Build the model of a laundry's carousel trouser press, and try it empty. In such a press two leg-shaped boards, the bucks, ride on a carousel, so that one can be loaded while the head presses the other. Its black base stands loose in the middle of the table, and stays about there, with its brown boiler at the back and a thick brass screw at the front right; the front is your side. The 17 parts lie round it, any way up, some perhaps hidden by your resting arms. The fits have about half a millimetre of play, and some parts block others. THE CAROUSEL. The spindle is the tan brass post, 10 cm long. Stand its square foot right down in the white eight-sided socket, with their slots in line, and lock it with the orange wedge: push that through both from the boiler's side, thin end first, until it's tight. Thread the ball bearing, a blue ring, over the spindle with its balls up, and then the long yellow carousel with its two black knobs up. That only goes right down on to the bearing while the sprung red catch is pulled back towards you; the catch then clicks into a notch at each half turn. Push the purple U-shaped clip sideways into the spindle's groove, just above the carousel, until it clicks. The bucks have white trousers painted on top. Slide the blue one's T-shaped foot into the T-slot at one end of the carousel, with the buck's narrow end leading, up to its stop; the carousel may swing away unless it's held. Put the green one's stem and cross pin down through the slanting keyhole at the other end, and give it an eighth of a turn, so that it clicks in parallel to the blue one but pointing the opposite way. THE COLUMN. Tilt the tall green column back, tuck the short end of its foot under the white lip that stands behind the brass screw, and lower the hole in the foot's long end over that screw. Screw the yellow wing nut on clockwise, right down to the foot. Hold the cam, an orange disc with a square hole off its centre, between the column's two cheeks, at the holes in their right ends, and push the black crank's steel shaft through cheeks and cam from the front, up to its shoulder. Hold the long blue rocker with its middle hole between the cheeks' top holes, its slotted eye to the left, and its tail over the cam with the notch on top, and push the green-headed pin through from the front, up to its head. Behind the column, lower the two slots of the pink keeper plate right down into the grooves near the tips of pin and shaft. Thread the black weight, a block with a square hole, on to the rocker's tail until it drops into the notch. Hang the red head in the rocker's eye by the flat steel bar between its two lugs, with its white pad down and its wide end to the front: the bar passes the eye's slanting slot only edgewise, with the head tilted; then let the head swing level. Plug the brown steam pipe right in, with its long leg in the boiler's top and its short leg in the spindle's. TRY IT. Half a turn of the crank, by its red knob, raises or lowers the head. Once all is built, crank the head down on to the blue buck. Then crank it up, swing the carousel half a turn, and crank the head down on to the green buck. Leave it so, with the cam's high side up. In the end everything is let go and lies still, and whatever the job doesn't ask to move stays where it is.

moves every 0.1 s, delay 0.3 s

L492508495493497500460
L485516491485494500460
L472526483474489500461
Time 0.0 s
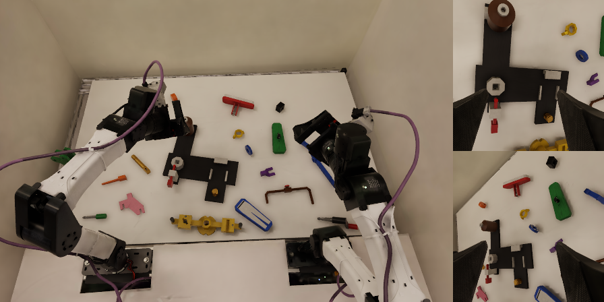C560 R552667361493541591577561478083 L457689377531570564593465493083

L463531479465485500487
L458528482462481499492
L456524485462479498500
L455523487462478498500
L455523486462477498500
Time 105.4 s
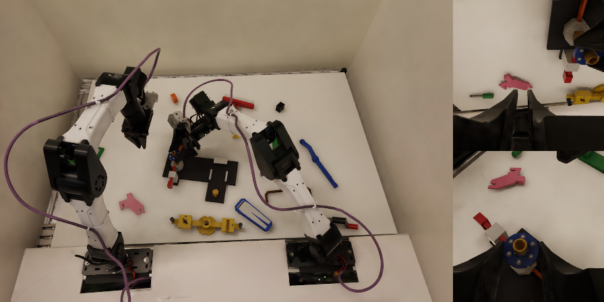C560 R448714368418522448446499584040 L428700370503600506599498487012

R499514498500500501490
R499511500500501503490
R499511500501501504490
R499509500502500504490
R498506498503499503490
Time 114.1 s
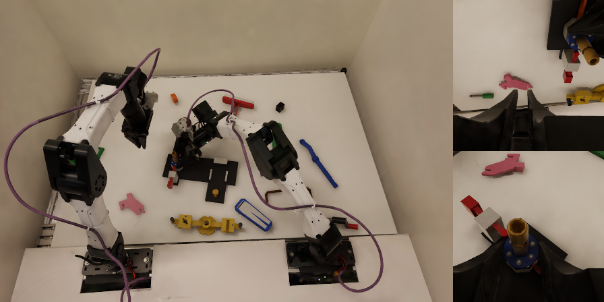C560 R448723368418522447445498584040 L428700370503600506599498487012

R512545500503506488490
R511546499503505487490
R510546499501505486490
R511546499501504485490
R511546499501504485490
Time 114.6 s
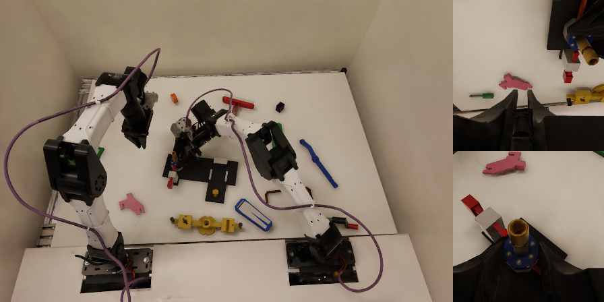C560 R448723368418522447445497584040 L428700370503600506599498487012

R511546498501504486490
R510546499502504486490
R510546499502504486490
R508533499501503489490
R505520500500502493490
R502508500499502496490
R500495501499501500490
R500493501
R500492501
R500489501
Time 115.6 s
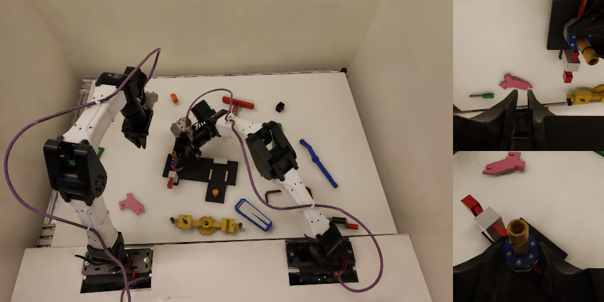C560 R448723368418522447446498584040 L428700370503600506599498487012

R500487501
R500484501
R500482501
R500480501
R500477501
R500475501
R500472501
R499469501
R499467501
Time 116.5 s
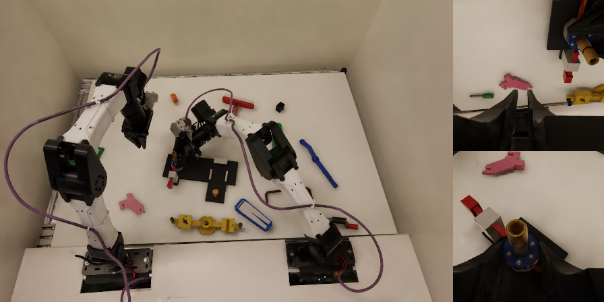C560 R448723368418523448446499584040 L428700370503600506599498487012

R499465501
R500462501
R500460501501499503490
R500458501501499504490
R500457501501499504490
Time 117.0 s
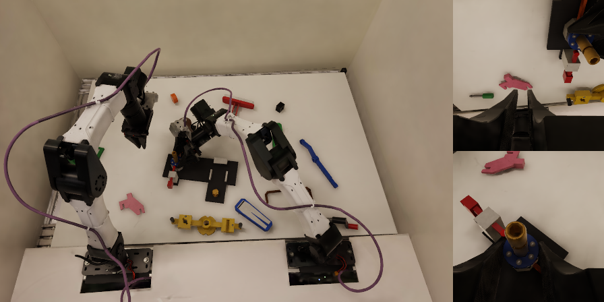C560 R448723368418525448446500584040 L428700370503600506599498487012

R500461500502499505490
R500459500502499505490
R500458501503499506490
R500456501503499506490
R500455501503499506490
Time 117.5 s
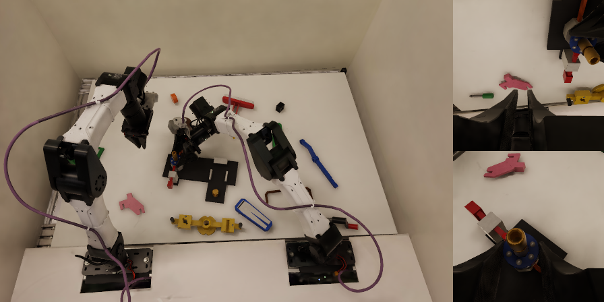C560 R448720368419525448447502585040 L428700370503600506599498487012

R500453501503499506490
R500452500503499506490
R499451500503499506490
R499451501504499507490
R500449501504499507490
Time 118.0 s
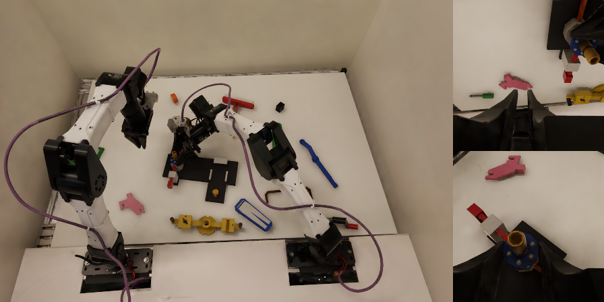C560 R448718368419526448447504585040 L428700370503600506599498487012

R499447501504499508490
R499447501504499508490
R499447501504499508490
R500448500504499508490
R499449500504499508490
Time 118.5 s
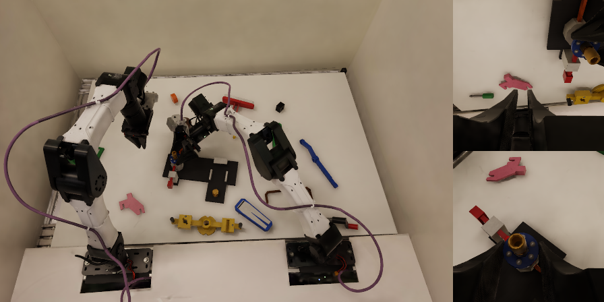C560 R448717368419526448447505585040 L428700370503600506599498487012

R499449501504499508490
R499449501504499508490
R499449500504499508490
R499450500504499509490
R499451500504499509490
R499456499503498509490
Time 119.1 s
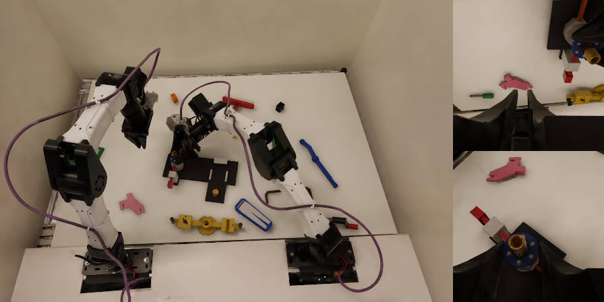C560 R448717368419527448447505585040 L428700370503600506599498487012

R498459498502498509490
R497463498502498509490
R496469498502497508490
R494475496502497508490
R491481493501496507490
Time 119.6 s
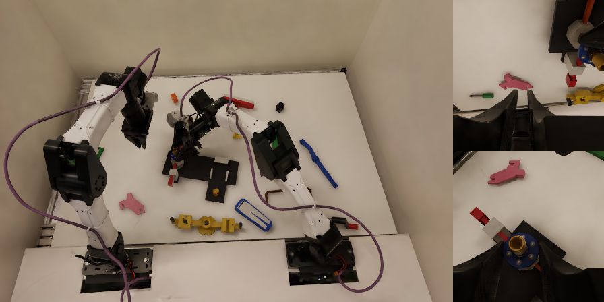C560 R449711369418528450449504586040 L428700370503600506599498487012

R491485494501496507490
R492488494501496507490
R492489494501496507490
R493490494501497506490
R493492495501497505490
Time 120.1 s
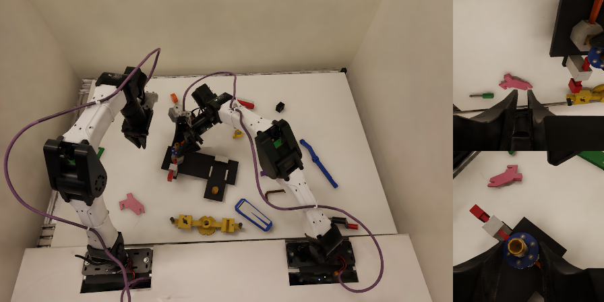C560 R450707371417528451450502586040 L428700370503600506599498487012

R495492496500497505490
R498493497499498504490
R499495498499498504490
R500496498499499503490
R501497498498499502490
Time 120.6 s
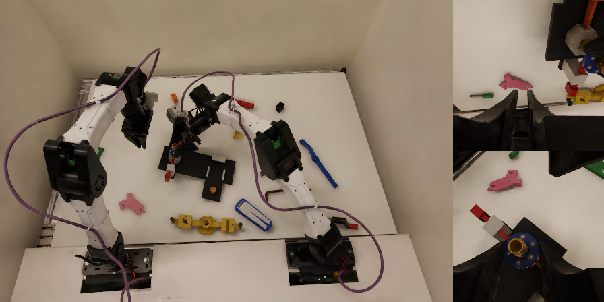C560 R448706370418526450448499585040 L428700370503600506599498487012

R501497498498499502490
R501498497498499502490
R501498497497499502490
R502498497497499502490
R502499497497499501490
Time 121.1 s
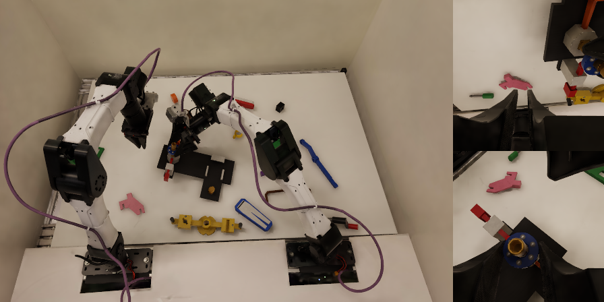C560 R448706370417526450448498585040 L428700370503600506599498487012

R502500496496499501490
R502501496496499501490
R502501496496499500490
R502501496496499500490
R502501496497499500490
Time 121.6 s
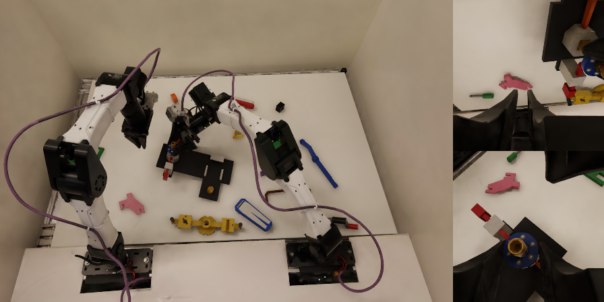C560 R448705370417525450448496585040 L428700370503600506599498487012

R502501496497499500490
R498500498497500499490
R495499500498501498490
R492498501498502497490
R492498502499502497490
R489498503500502497490
R487498504
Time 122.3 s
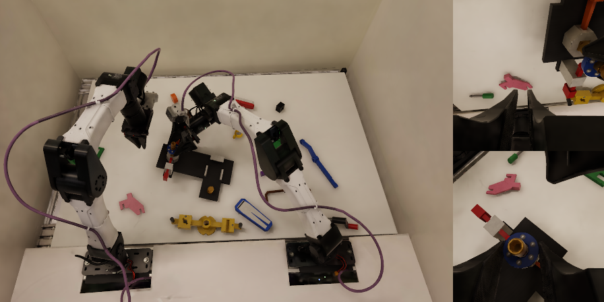C560 R448705370417525450448498585040 L428700370503600506599498487012

R486498505
R485500505
R486506504
R488512503501501497490
R490516504500501496490
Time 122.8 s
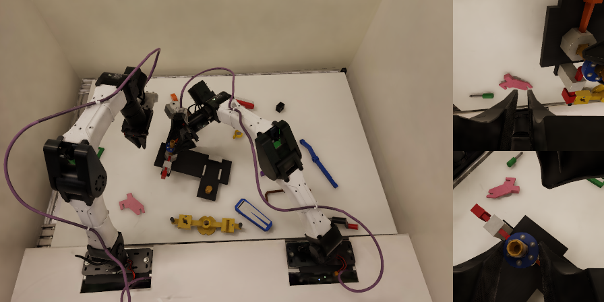C560 R447701371416524451449498586040 L428700370503600506599498487012

R491517504500501496490
R491517505500501496490
R491518505500501496490
R491519504500501496490
R492521504500501496490
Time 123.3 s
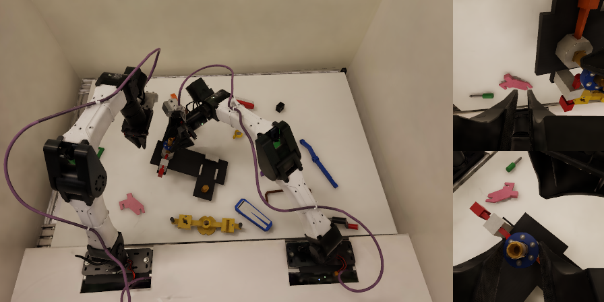C560 R446699370416524451449497586040 L428700370503600506599498487012

R495520503500501497490
R497516504501501497490
R501511506501502498490
R503508508502502498490
R505512506500502497490
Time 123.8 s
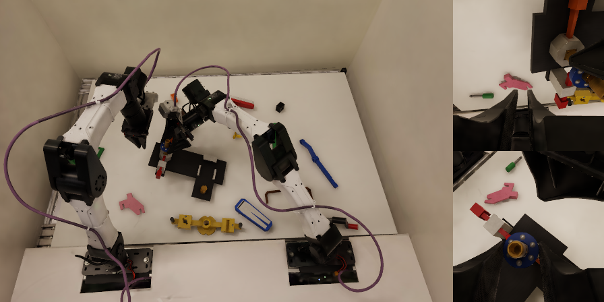C560 R443702369417525449448499585040 L428700370503600506599498487012

R509524504498504492490
R510530504497505490490
R509529503497504490490
R506525503498504491490
R503517502500503494490
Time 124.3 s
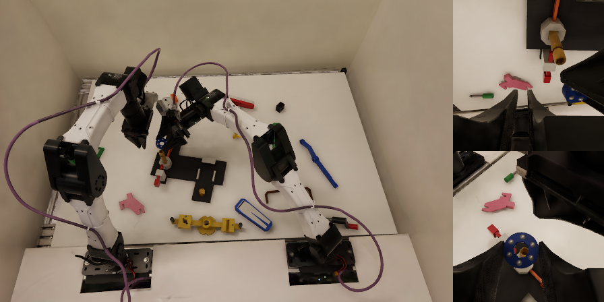C560 R441697370417520448446494584040 L428700370503600506599498487012

R501514501500502496490
R501510500
R499503500
hold
R499499500
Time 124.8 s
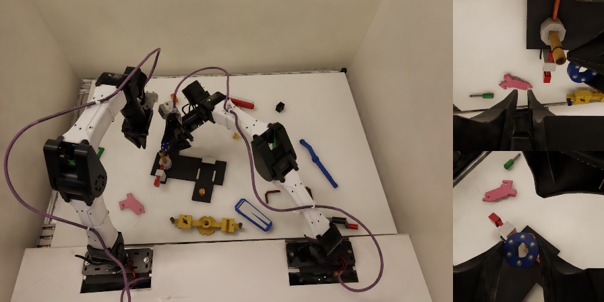C560 R443704370417526451449500586040 L428700370503600506599498487012

R499498500
R499497499
R499497499
R499498499
R499498499
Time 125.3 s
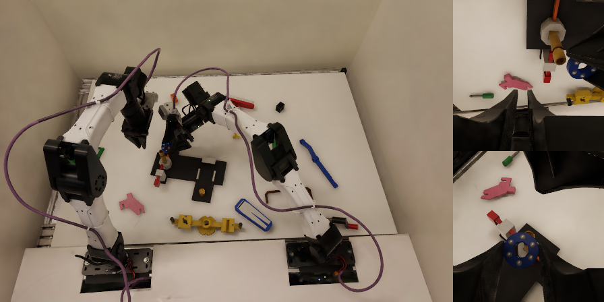C560 R443704371417526451449499586040 L428700370503600506599498487012

R500498498
R500498498
R500498498
R500497499
R500497499
R495498498500499498490
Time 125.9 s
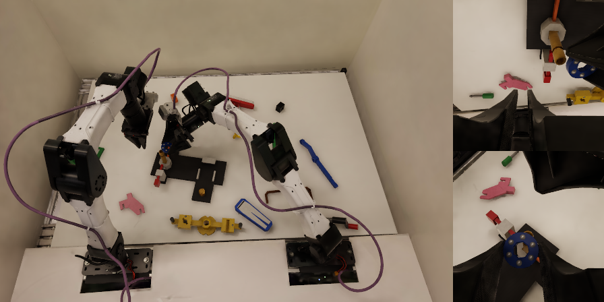C560 R443704371417526451449498586040 L428700370503600506599498487012

R490498497501498496490
R490498498501498496490
R489510498500499496490
R492527494497499493490
R493533495496500493490
R492531498497500493490
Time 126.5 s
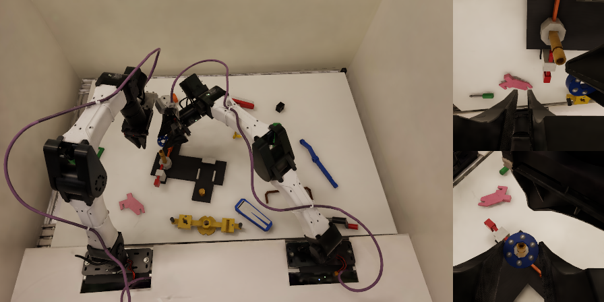C560 R441695372416526451448493585040 L428700370503600506599498487012

R491526499498501494490
R491524500499501495490
R493524499498501495490
R494523500499501496490
R495524502499501496490
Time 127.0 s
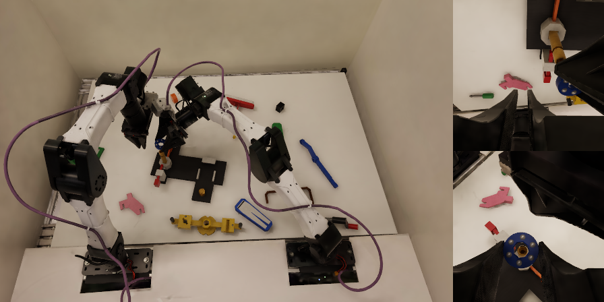C560 R439698370418527450447496585040 L428700370503600506599498487012

R495524502499501496490
R496525501498501495490
R496525501499501495490
R496524502499501496490
R496521501499501496490
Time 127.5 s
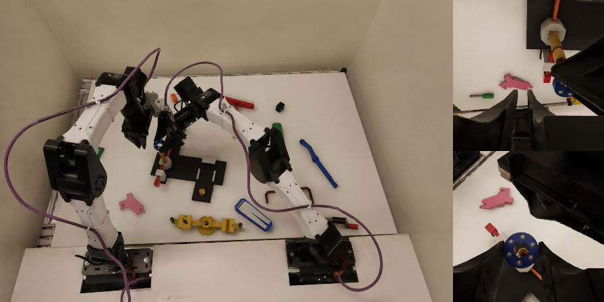C560 R438698370418527450447496585040 L428700370503600506599498487012

R497512501
R498501502
R499494502
R500493502
R501497500
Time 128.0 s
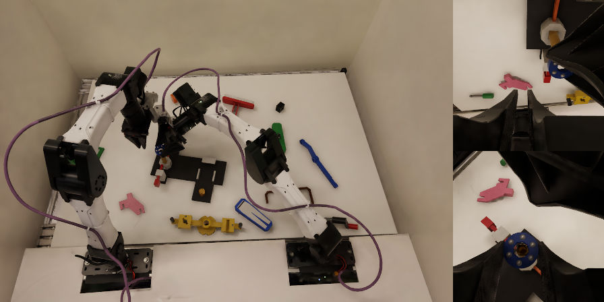C560 R437706370419530450448501585040 L428700370503600506599498487012

R501498500
R501498500
R501498500
R501498500
R501498500
R501498500
R501498500
hold
hold
hold
R500498499
R500498499
R500498499
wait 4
R500500499
R500500498501499498490
R500502498
R500503498
R500514498
R500520498
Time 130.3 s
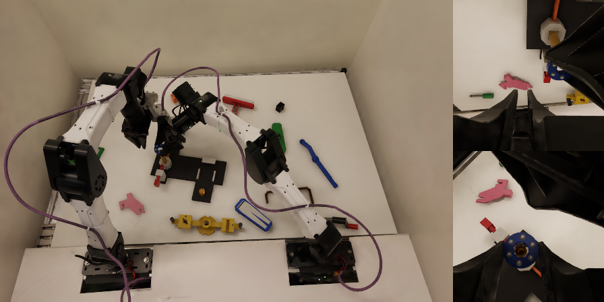C560 R437702370418530451448499585040 L428700370503600506599498487012

R500519498
R500518498
R500518498
R500518498
R499517499
R499515499
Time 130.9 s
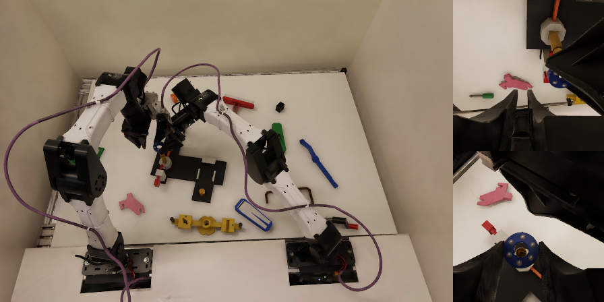C560 R437702370419530450448499585040 L428700370503600506599498487012

R498512500
R499511500
R499510500
R500507500
hold
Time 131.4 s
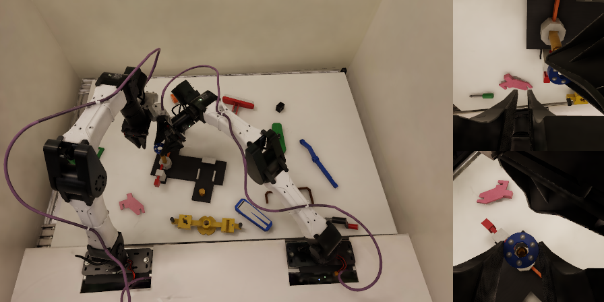C560 R437704369419531450447499585040 L428700370503600506599498487012

R500497500
R500497500
R500497500
R500497500
R500497500
R500497500
R500497500
R500497500
R500497500
R500497500
R500497500
R500497500
R500497500
R500497500
R500497500
R500497500
R500499500
R500500500
R500501500
R500502500
R500505500501500499490
R500503500
R500503500
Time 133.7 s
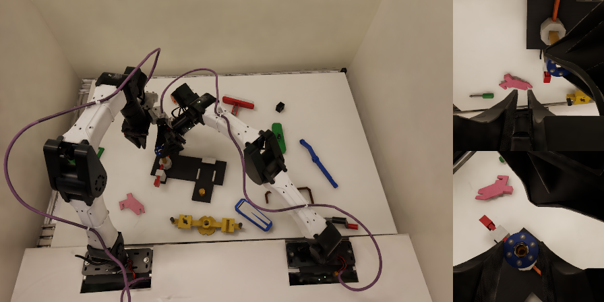C560 R437707369420532450447500585040 L428700370503600506599498487012

R500503500
R500503500
R500503500
R500503500
R500503500
R500503500
R500503500
R499503500
R499503500
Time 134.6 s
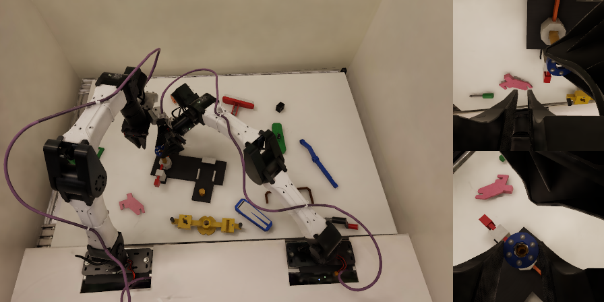C560 R437707369420533450447500585040 L428700370502600506599498487012

R499502500
R499502500
R500502500
R500502500
R501503501
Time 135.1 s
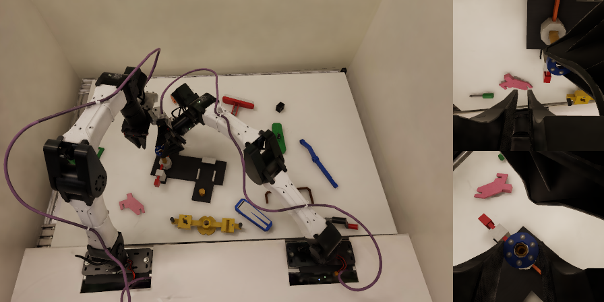C560 R437707369420534451447500585040 L428700370502600506599498487012

R501502501
R501502501
R500502501
R500502501
R501502501
R501502500
R501502500
R501502500
R501502500
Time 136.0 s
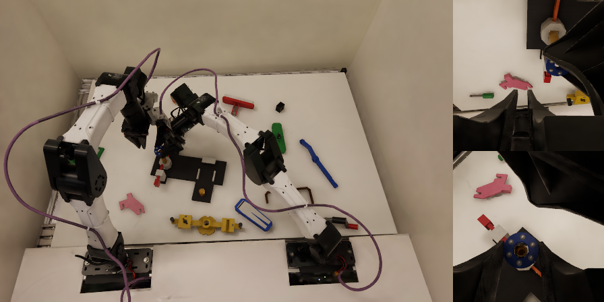C560 R437707369420533450447499585040 L428700370502600506599498487012

R501502500 L491498500
R501502499 L483496500
R501502499 L477495499
L481495499
R500498499 L485494497
R500497499 L488493496
R500496500 L488493496
R500496500 L487492496
R500496500 L488492496
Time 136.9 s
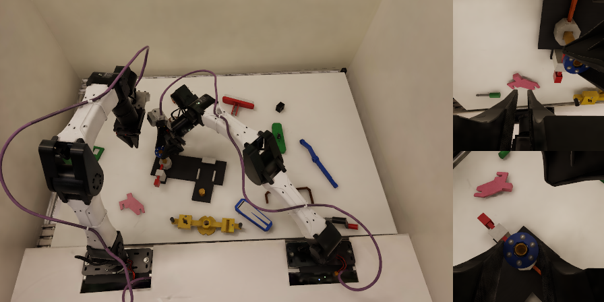C560 R437709369420534450447500585040 L422700371502600505599499488012

R500496500 L490491496
R500496500 L490491496
R500496500 L492491496
R500496500 L494491497
R500496500 L497492497
